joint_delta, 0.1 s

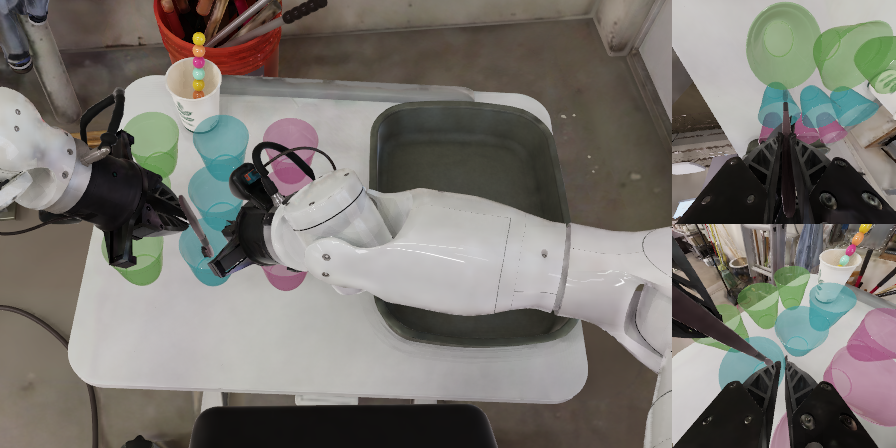R joints -24 -62 -2 -101 94 33 -35, 442 117 72, 43 52 -74, 72 -69 -7, 2. L joints 7 -20 8 -105 140 -20 46, 417 159 139, 19 -57 -80, 98 13 14, 12. Camera -3 8 858, 50 -2 -87, 0 -100 3

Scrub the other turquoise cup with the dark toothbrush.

R500501499500500501501498 L527500498526460560495488
